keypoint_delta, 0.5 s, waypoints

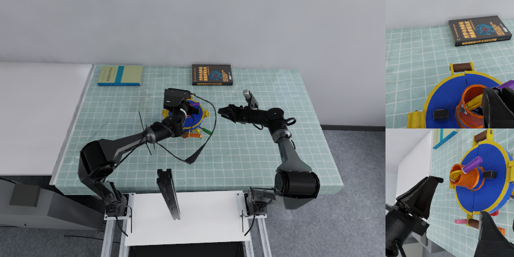R 139 698 507, -75 48 45, 56 83 6, 25. L -25 695 560, 12 50 86, 99 3 -16, 10. Camera 968, 1 85 52, 100 -2 0

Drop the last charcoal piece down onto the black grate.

R500499500498498500503505500 L502512506493497502513499499
